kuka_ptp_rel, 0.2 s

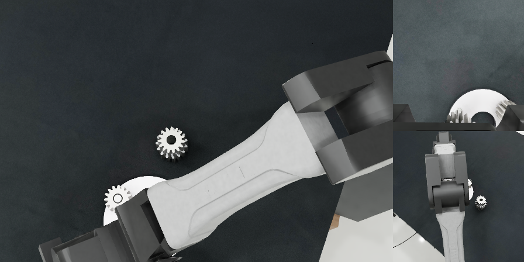R joints 44 139 99 -32 0 0, 346 334 65, 23 22 -95, 70 -72 0, 38. Camera 258 347 916, 9 -24 -97, -94 -34 0

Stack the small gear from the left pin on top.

PTP_REL {A1 -0.47, A2 -2.79, A3 1.00, A4 -4.17, A5 -0.35, A6 -0.06}
GRIP(26.0)
